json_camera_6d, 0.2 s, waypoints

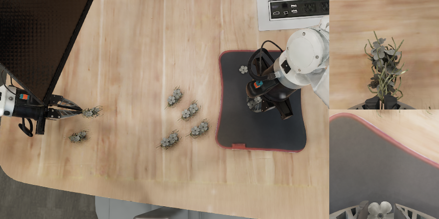R 219 -16 776, -24 39 89, -36 -89 29, 19. L -238 4 866, 86 15 48, -5 97 -22, 3. Camera 842, -17 -23 -96
{"right": {"position": [0.219, -0.016, 0.776], "rotation": [-0.902, 0.255, -0.348, -0.362, -0.887, 0.287], "gripper": 0.019}, "left": {"position": [-0.238, 0.004, 0.866], "rotation": [0.505, -0.167, -0.847, -0.050, 0.974, -0.222], "gripper": 0.003}}

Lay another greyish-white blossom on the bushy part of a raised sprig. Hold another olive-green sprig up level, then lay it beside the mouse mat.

{"right": {"position": [0.182, -0.016, 0.771], "rotation": [-0.898, 0.262, -0.353, -0.369, -0.887, 0.278], "gripper": 0.000}, "left": {"position": [-0.205, 0.017, 0.856], "rotation": [0.500, -0.234, -0.834, 0.042, 0.968, -0.247], "gripper": 0.000}}
